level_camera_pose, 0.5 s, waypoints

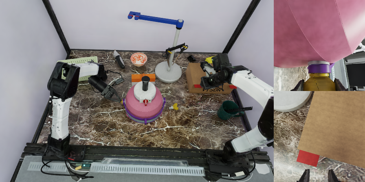R 377 736 547, -8 90 43, 97 -2 24, 27. L -95 767 460, 78 32 -54, 1 -87 -49, 41. Camera 863, 0 83 56, 100 0 0
R594684387492590543597498524027 L476692365578532446501413451041

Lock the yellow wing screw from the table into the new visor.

R586682378469589534570497571049 L476692365578532446501413451031
